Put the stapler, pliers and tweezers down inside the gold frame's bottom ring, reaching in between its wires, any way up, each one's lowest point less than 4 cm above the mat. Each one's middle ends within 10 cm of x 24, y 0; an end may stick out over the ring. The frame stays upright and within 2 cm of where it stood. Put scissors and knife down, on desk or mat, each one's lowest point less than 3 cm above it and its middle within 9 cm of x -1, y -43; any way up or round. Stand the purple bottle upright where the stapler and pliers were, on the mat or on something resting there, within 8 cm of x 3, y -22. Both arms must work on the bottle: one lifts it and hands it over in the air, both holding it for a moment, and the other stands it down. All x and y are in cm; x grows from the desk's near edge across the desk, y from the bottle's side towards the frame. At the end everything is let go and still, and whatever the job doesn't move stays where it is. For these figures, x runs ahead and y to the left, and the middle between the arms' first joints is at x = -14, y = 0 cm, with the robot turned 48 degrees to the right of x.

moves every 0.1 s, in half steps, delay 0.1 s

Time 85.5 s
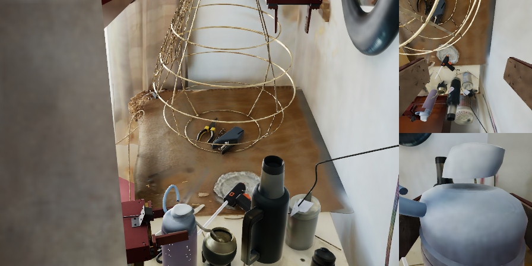C534 R493717485598492515515502401069e364722516 L560667612498599485600502501074e510570668

R426456595506492491490e431504573
R409446611505490490490e419498585
R403444615505490492490e414488591
R407438610504490495490e418478586
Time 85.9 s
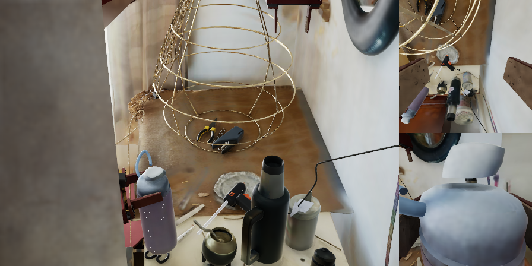C534 R478706504597484521521504402069e351723530 L560667612498599485600502501074e510570668

R419448600503492498490e426472576
R438458578500494500490e444472560
R464476547e464480533
R488488515e419466452
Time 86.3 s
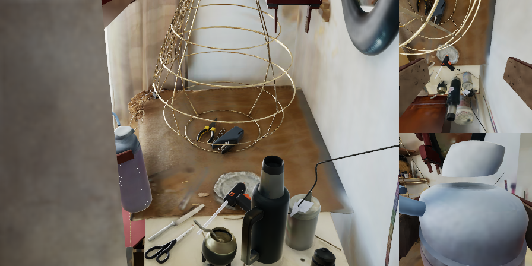C534 R460694526593479529531505405069e344721555 L561666612498599485600502501074e510570668

R498490504499504506490e377460401
R498492504498504508490e365458387
R498492504498504508490e365458387
R498492504498504508490e365458387
R498492504498504508490e365458387
R498492504498504508490e365458387
R498492504498504508490e365458387
R498492504498504508490e365458387
R498492504498504508490e365458387
R498492504498504508490e365458387
R498492504498504508490e365458387
R498492504498504508490e365458387
R498492504498504508490e365458387
R503502501500502500490e501500502
R516504502503504498490e504498509
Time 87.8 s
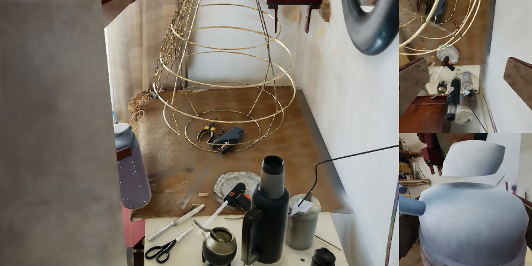C534 R460694527593478529531505405069e350722563 L560666612498599485600502501074e510570668

R529508505505510497490e505496518
R541512509505514497490e507492529
R552518514507516496490e512492533
R562524527508518497490e514488541
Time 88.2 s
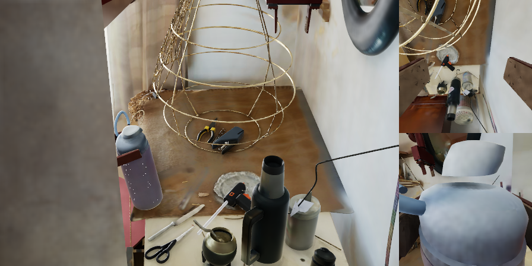C534 R465696528594475522524506403069e351721567 L560666612498599485600502501074e510570668

R566526536507520500490e514484543
R569526551507518503490e513482546
R571526566505516508490e515480545
R571522580502514511490e515478545
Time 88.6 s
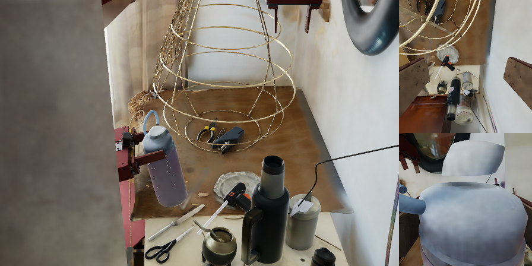C534 R480701535597475506509510401070e354718576 L560666612498599485600502501074e510570668

R567514593499510513490e514478543
R558504598496506512490e513478539
R549496602496504512490e513480535
R541490597493502512490e510480530
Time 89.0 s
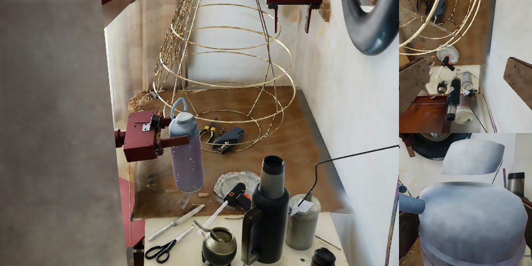C534 R494705555599484499500508400070e357713585 L560666612498599485600502501074e510570668

R530484588492500510490e509484525
R522482571493498507490e507486519
R516484554493498504490e507490515
R509488532e504494509
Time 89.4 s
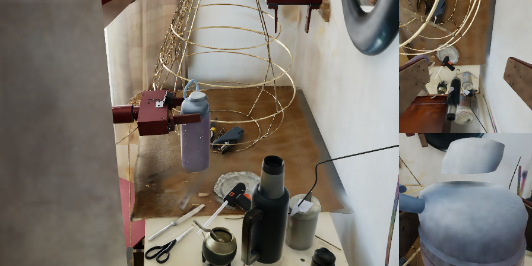C534 R501702574600491499499503400070e359709590 L560666612498599485600502501074e510570668

R501496513e499498503
hold
hold
hold
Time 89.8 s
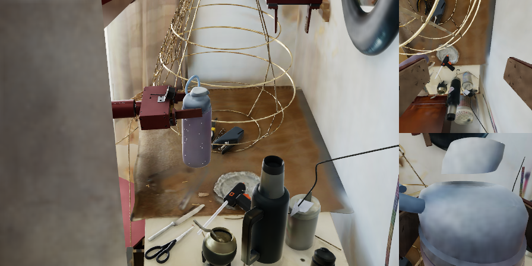C534 R502701578600492499499502400070e360709591 L560666612498599485600502501074e510570668

hold
Re499506491 L492504488e500502496
Re499506491 L466518458501500497500e491504487
L431532426498502494500e478506476
L392546403496504493500e465508468
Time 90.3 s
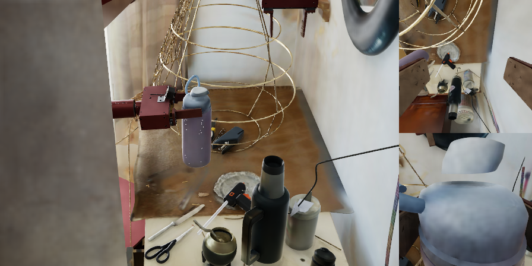C534 R502701578600492499500502400070e359709590 L555668606500599484600500501074e509570666

L361556395494504494500e462510463
L337562403491506497500e460512464
L328560421489506502500e462514467
L339552442492504505500e469514470
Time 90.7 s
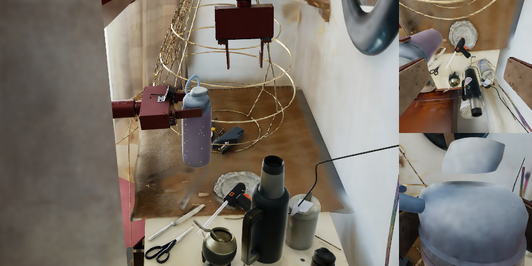C534 R502701578600492499500502400070e359709590 L524680584502598478600497499074e501573659

L364542462493504507500e476512477
L414524481495504503500e485506488
L468508494e495502496
L496502500
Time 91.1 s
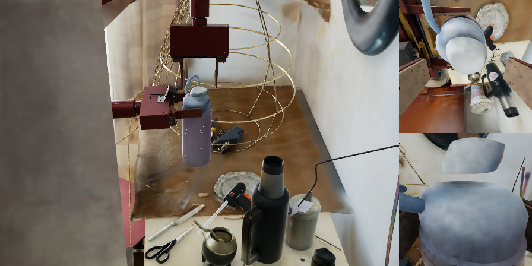C534 R502701578600492499500502400070e359709590 L501687577498596474600501497074e497575655

hold
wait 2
L497530499e507512486
L494586502e516536461
L490596506e517542456
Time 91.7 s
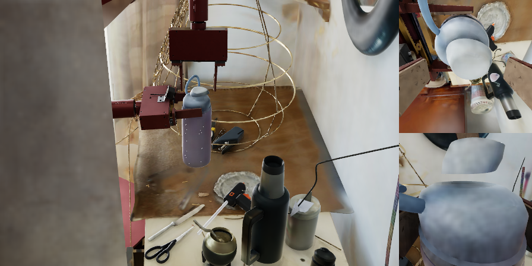C534 R502701578600492499500502400070e359709590 L500692577499596473600500497074e497576653

L492550505e508522478
L498510501
hold
hold
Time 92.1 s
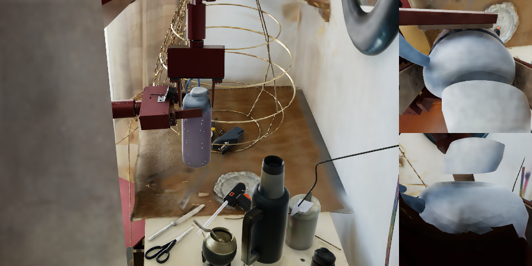C534 R502701578600492499499501400070e359709590 L499702577498597474600501496074e499581648

hold
L500500500500500500460
L500500500500500500460
L500500500501500502460
L500500500500500500460
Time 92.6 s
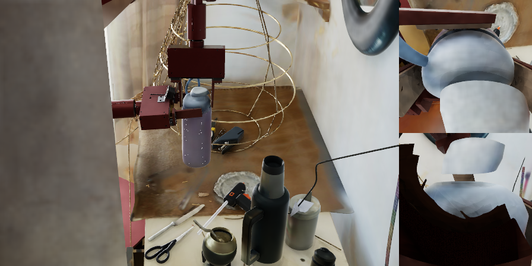C534 R502701578600492499500502400070e359709590 L499702577498597474600501496071e499581648

L500500500500500500460
hold
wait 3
R500498500498500501514
hold
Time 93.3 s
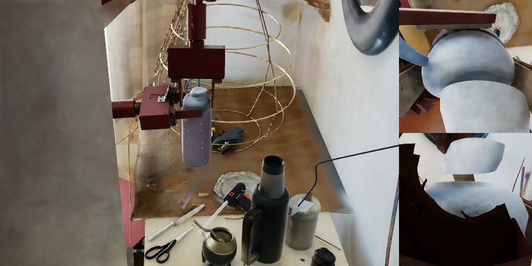C534 R502701578600492499500501400071e359709590 L499702577498597474600501496071e499581648

hold
hold
hold
hold
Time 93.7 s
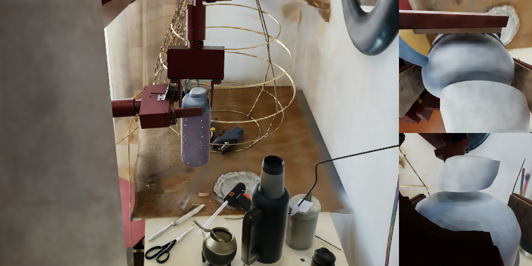C534 R502700578600492500500501400075e359709590 L498703578498597475600501496071e499581648

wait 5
R496500500e497498502
R483500499506500498500e485486517
R465500501509500496500e471466536
R449502502509500496500e460450549
R436502503511500495500e456434557
R423504507511500495500e454420561
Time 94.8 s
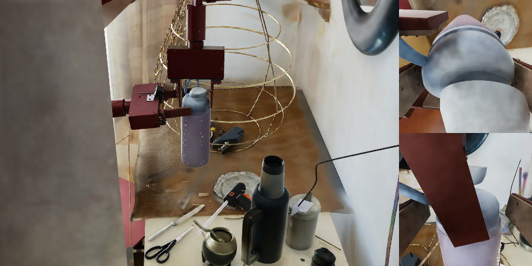C534 R493699579599489499500508400074e353701597 L498703578498597475600501496071e499581648

R416504509511498498500e455410560
R413504516509498499500e462404555
R414502522507496500500e470404550
R421500525507494503500e479410542
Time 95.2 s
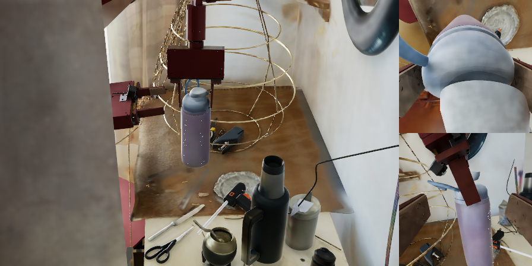C534 R476699581599486500502515401074e345683609 L498703578498597475600501496071e499581648

R434498526505494504500e485422531
R451498520502496503500e492442522
R470498512501496502500e496466512
R489500505e500488504
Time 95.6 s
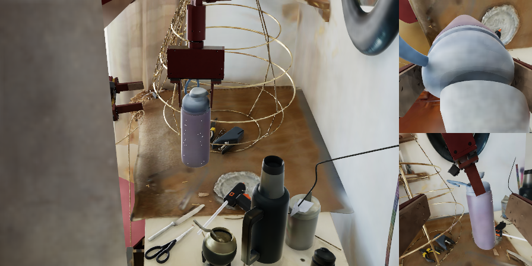C534 R464699585599488503505517402074e342669616 L498703578498597475600501496071e499581648

hold
hold
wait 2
L492514505e500504496
L470548519498506501490e497514485
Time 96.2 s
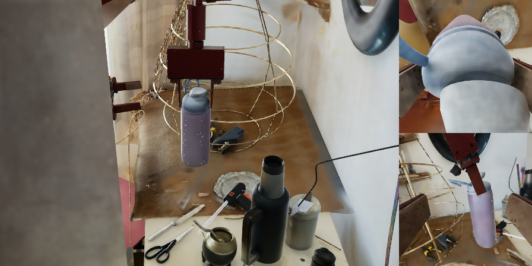C534 R462699586599488504506517402074e342667616 L498703578498597475600501496071e499582647

L449580540498510501490e494526473
L442590554501508502490e491532468
L450580559503508501490e492530469
L470550543e495520482
